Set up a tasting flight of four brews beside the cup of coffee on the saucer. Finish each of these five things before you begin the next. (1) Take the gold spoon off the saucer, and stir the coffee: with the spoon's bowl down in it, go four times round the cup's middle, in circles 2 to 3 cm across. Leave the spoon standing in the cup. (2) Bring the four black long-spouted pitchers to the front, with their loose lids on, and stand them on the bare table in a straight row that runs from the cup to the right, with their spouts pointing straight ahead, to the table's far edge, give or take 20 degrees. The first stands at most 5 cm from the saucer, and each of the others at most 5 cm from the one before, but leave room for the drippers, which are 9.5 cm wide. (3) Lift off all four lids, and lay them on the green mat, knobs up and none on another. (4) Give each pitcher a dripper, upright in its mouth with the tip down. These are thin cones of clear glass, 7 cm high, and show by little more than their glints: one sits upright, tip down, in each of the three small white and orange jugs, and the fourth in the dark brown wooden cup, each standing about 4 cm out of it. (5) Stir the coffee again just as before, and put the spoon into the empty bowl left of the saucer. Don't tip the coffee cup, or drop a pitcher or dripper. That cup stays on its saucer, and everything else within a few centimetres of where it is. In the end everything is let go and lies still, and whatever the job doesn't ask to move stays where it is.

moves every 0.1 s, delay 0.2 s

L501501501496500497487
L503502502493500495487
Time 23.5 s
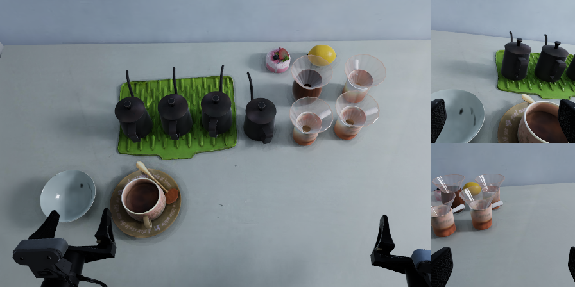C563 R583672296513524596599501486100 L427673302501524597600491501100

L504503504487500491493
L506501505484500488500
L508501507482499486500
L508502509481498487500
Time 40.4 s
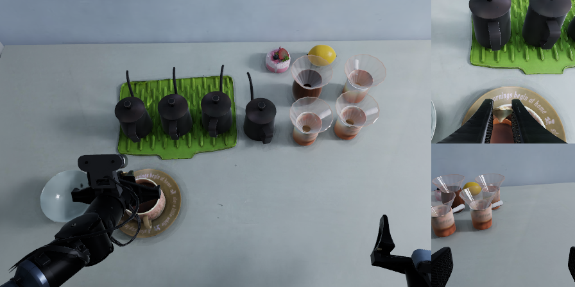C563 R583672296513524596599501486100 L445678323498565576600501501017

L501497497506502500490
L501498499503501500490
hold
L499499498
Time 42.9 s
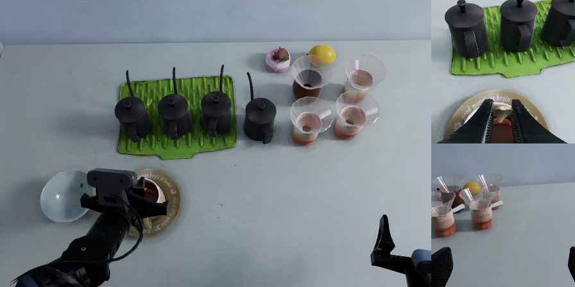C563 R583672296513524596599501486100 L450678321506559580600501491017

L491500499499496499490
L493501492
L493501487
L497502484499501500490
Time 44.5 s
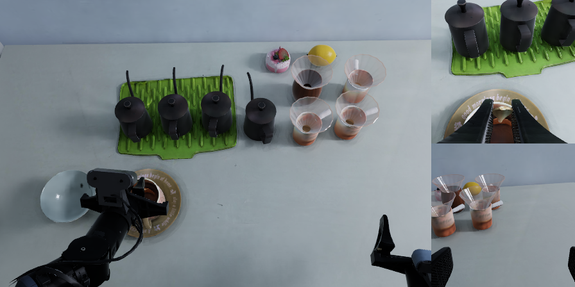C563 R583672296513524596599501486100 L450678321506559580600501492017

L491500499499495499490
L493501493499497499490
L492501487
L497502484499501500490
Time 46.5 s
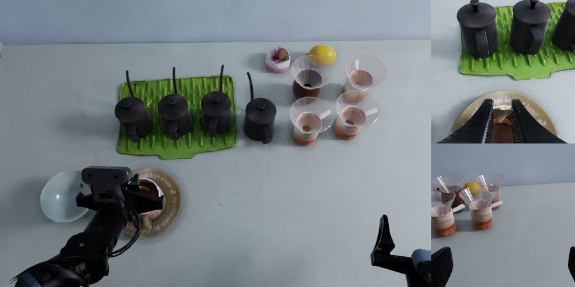C563 R583672296513524596599501486100 L447678321503560580600500497017

L503502484499504501490
L509502487499506501490
L512502491499506501490
L514502498499506500490
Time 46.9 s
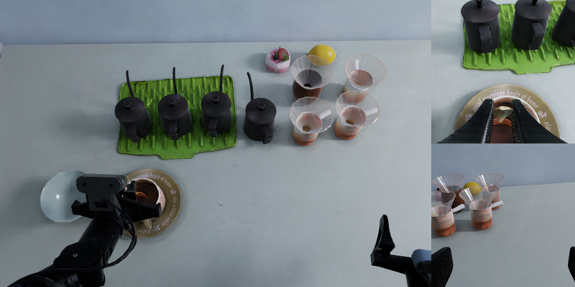C563 R583672296513524596599501486100 L447678317505560580600500494017

L514502504499505500490
L512501510499503500490
L511500515
L506499518500500499490
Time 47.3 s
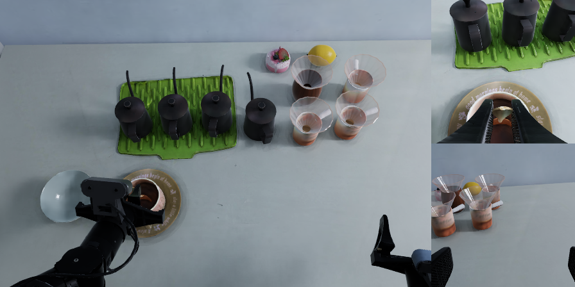C563 R583672296513524596599501486100 L450678316508560580599501489017

L501499518500498499490
L496499515500496499490
L492499511500494499490
L490499504499495499490
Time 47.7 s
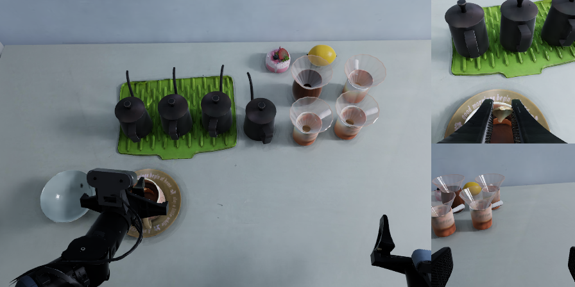C563 R583672296513524596599501486100 L450678321507559580600501491017

L489499499499495499490
L491501493499497500490
L493500488
L495501490
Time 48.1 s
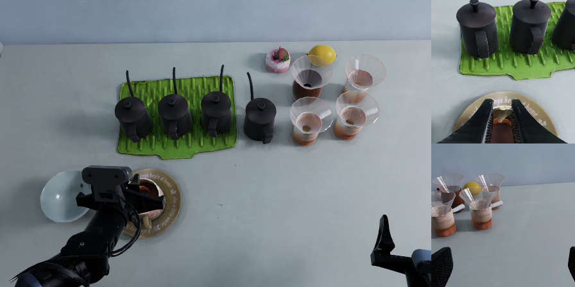C563 R583672296513524596599501486100 L447678321503560580600500496017

L500502490499501500490
L503502490499502500490
L504502490499503500490
L502502493
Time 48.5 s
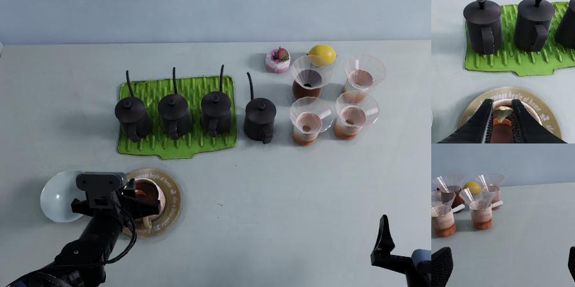C563 R583672296513524596599501486100 L447678318504559580600500495017

L504502495499502501490
L506501496499503501490
L508501496499504500490
L507501497499503500490
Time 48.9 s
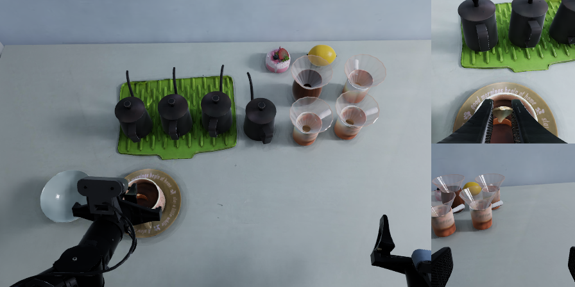C563 R583672296513524596599501486100 L448678316506559580600500493017

L505501498
L503501499
hold
hold
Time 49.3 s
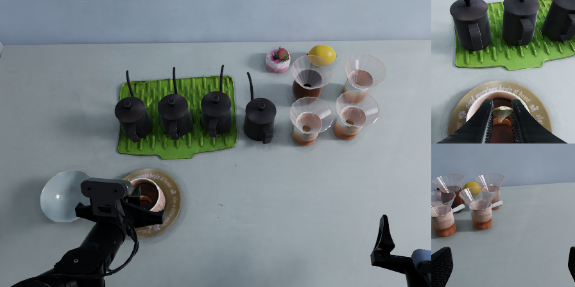C563 R583672296513524596599501486100 L449678316508559580600500490017

hold
hold
hold
hold
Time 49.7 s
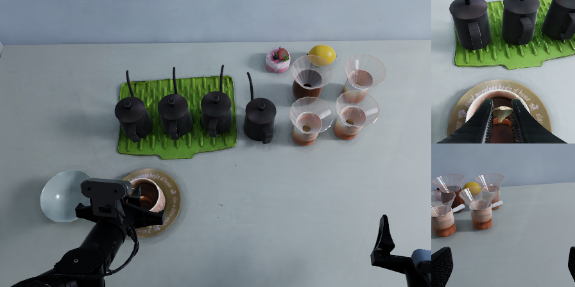C563 R583672296513524596599501486100 L449678315508560580600500490017

L500500505495499499490
L500499509491498499490
L500499514485496497490
L502502517480496496490
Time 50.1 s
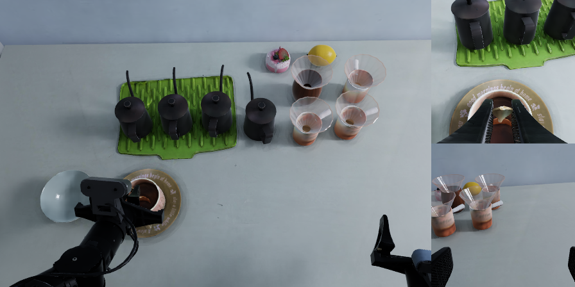C563 R583672296513524596599501486100 L448678317505563578600500493017

L502504519478495496490
L502506519478495496490
L500508519478495496490
L497509518477494496490
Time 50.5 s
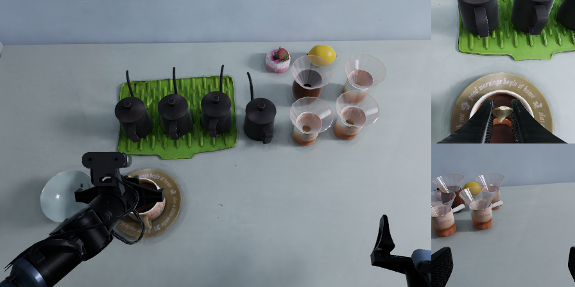C563 R583672296513524596599501486100 L449679322502580560600497499017

L497511516476494496490
L496512515477494497490
L496514514477493497490
L495514513478493497490
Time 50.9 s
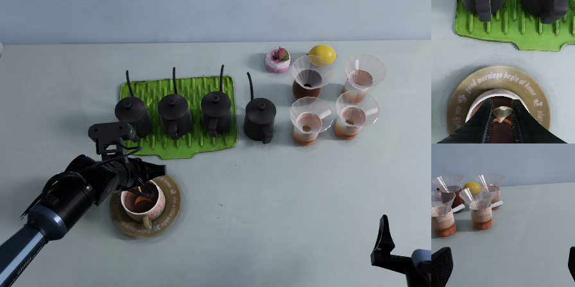C563 R583672296513524596599501486100 L448683329501594534600496509017

L496511509484495497490
L497510507487496497490
L497510506488496498490
L497509506489496498490
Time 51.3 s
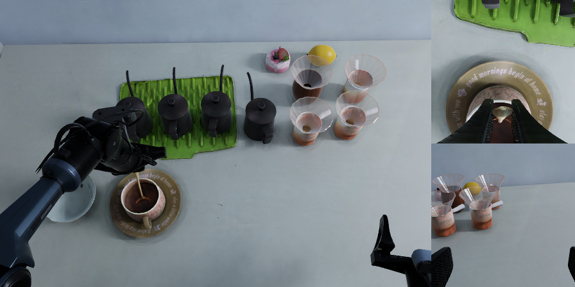C563 R583672296513524596599501486100 L447686332501599516599497515017

L497509505490496498490
L498506504493497499490
L498506504493497499490
L498507504492497499490
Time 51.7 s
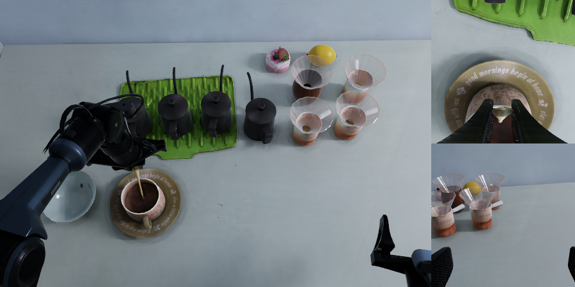C563 R583672296513524596599501486100 L446689334501600507598498519017

L497507504492497499490
L498505502495498499490
L498503501497498499490
hold
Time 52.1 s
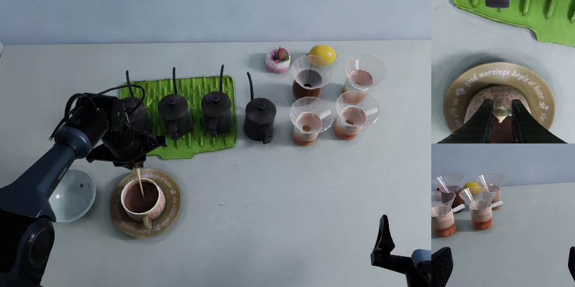C563 R583672296513524596599501486100 L446691335501600499598499521017

hold
hold
hold
hold
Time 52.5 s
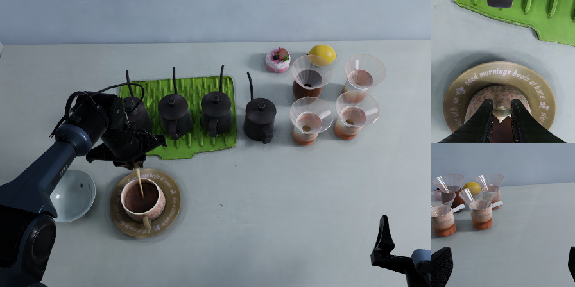C563 R583672296513524596599501486100 L446691335502600498598499521017

hold
hold
hold
R495501504496497501460 L500500500500500500521
R491503509492495502460 L500500500500500500521
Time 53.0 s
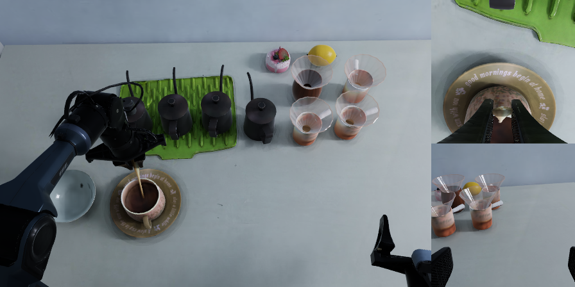C563 R583672297513524596599501486093 L446691335502600498597499522018

R484504518487492503460 L501493500505502501516
R479500525486490504470 L501487500509503502500
R475498532486489504483 L503477503516505503500
R474497535486490503494 L505469506521506504500
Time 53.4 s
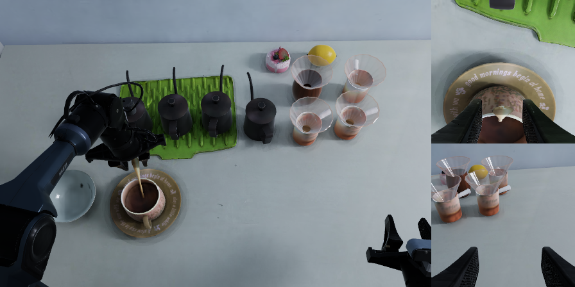C563 R579676300505539592600503493042 L446690335502600499598498522036

R473497536487492502500 L514473516524507505500
R473498536488493502500 L521480523524506505500
R473499536489494500500 L527489528523506504500
R473499536489494499500 L530493530523506504500
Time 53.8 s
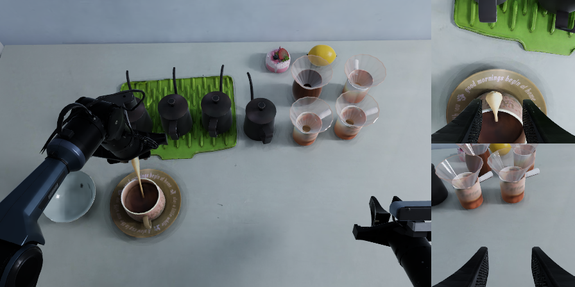C563 R570677313492557582600507504036 L451682339499597524599498513036

R472499535490494499500 L531495531523506503500
R471501533490494498500 L531496531523506504500
R471503530489494497500 L526499526519505503500
R471504529488495497500 L522500520515505502500
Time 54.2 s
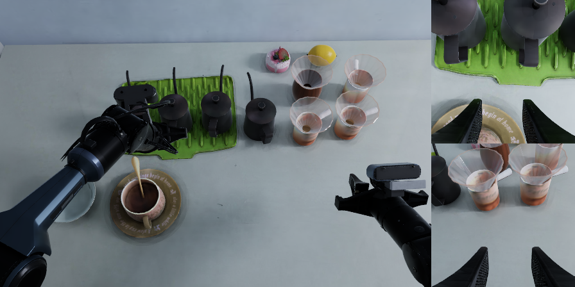C563 R561677324487567574599508510036 L460680348498589546600499506036

R470504527489495497500 L514501512509503501500
R469504526489496497500 L508501506505502501500
R467504524489496497500 L504501502503502500500
R467504523489496497500 L504501500
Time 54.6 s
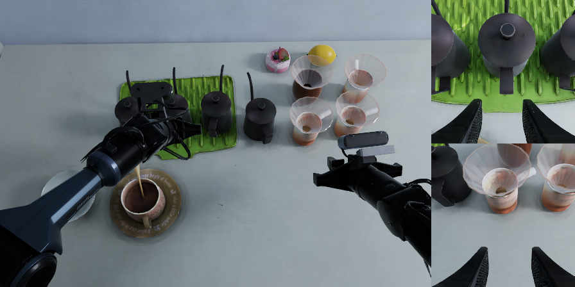C563 R553679333485575565599506515036 L464680352498584554600500504036

R466504521489496496500 L504501500
R465504519489496496500 L503500500
R464504517489497495500 L503499500
R466504515490497495500 L502499500
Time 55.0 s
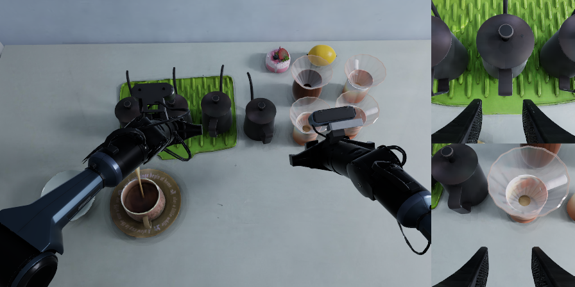C563 R540680343485583554598504520036 L464681352498583555600500503036

R476503510492498497500
R480503507494498497500
R482502505494499497500
R482501504495499497500
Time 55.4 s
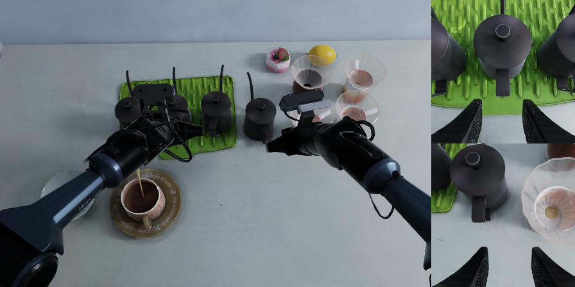C563 R532681347487588546598503522036 L465681352499583556600500502036

R484501503495499497500
R488501503496499498500
R490501502497499498500
R491501502497499498500
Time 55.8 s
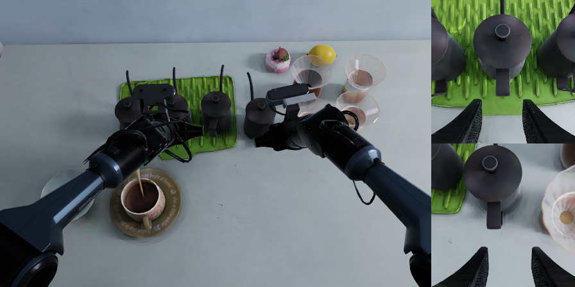C563 R527681348488590543597502523036 L465681352499583556600500502036

R491501502497499498500
R491500502497499498500
R492500501497499499500
R494500500
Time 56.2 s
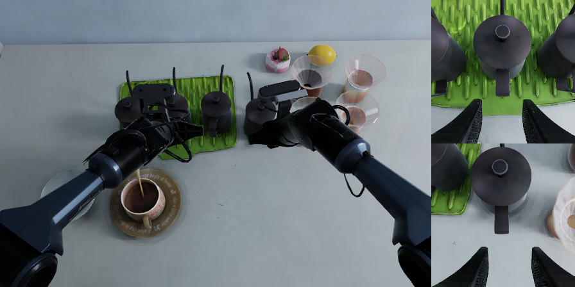C563 R524682350489591540597501524036 L465680352499583556600500502036

R497500499
hold
hold
hold
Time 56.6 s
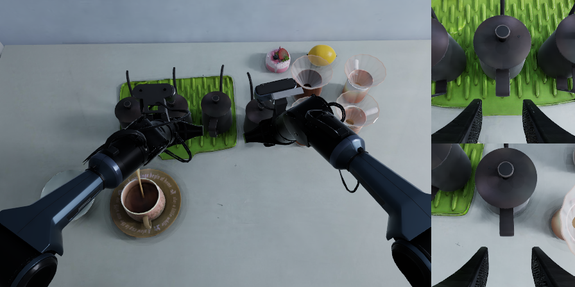C563 R524682350489591539597501524036 L465680352499583556600500502036

R498507501497500498500 L500507502497500500500
R497514504495499497500 L500514504494499500500
R495524507491499496500 L500525507490499500500
R496528508490499496500 L500532509488499500500
R497522506491500497500 L498528507489499500500
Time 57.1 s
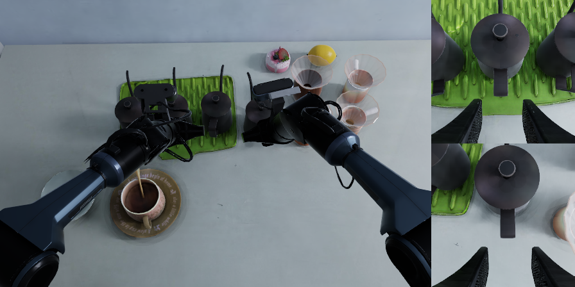C563 R522686351491593535597500525036 L466683353500585553600499502036

R499519505494500498500 L497524506492499500500
R501516506496500499500 L497520507494499500500
R502514506 L497519507495499500500
R502513506498500499500 L498517508496500500500
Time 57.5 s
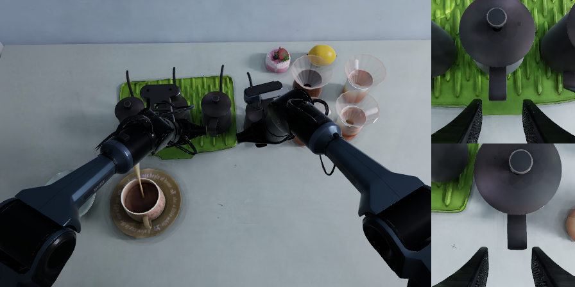C563 R520693353493596526597500526036 L466691355499589545600500502036

R501510506 L499514507
R501505506 L500509506
R501505505 L500508506
R501505505 L500509507
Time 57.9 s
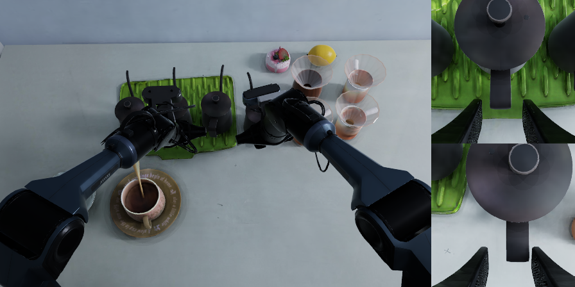C563 R521697353494597524597500526036 L465695355499590543600501502036

R501506506 L499510508
R501507507 L499511508
R501505507 L499508507
R501503506 L499505506
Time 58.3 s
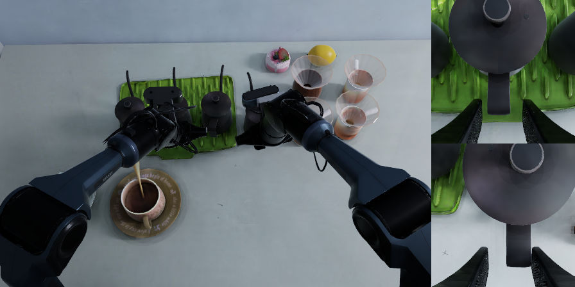C563 R520699354494597523597499526036 L465697356499591542600500502036

R501501505 L499503505
R501500504 L499503504
R501499505 L499503504
R501499504 L499503504
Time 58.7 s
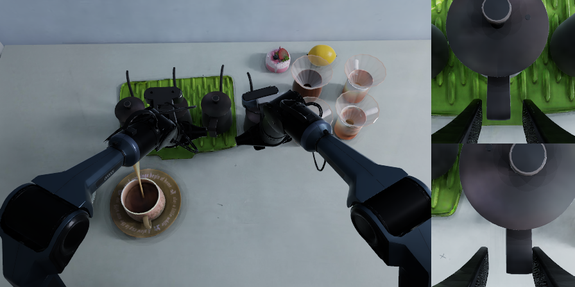C563 R520700354494597523597499526036 L466697357499591542600500502036

R501500504 L499503503
R501500502 L500502502
hold
hold
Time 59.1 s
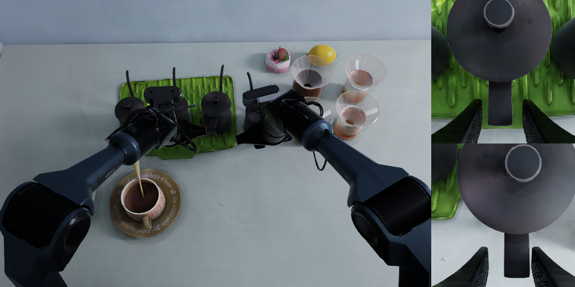C563 R521700355494597525597500526036 L465698358499591542600500502036

hold
hold
R501500500499500500463 L500500500500500500464
R501500499499500500463 L500500500500500500464
R500500499499500500479 L500500500500500500479
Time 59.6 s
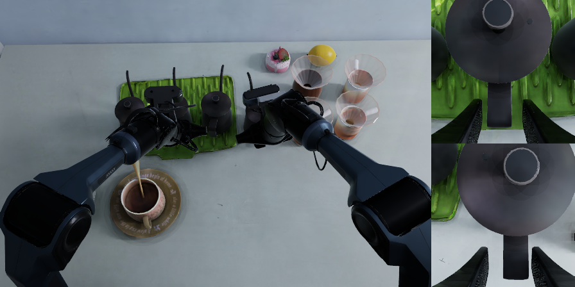C563 R521700355494597525597500526021 L465698358499591542600500502022

R500501499499501500483 L500500500500500500484
R500500499499501500483 L500500500500500500484
R500500499499501500483 L500500500500500500484
R500492499 L500491499
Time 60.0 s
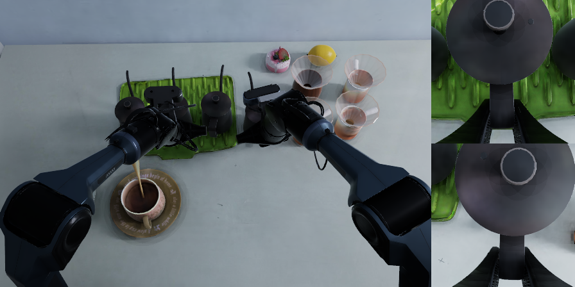C563 R521700355493597525597500526017 L465698358499591542600500502018

R500484498 L500483498
R502478488 L504478487
R503473479501502500490 L508474477
R504474470502503501490 L512476468
R503476466503504502490 L515482462
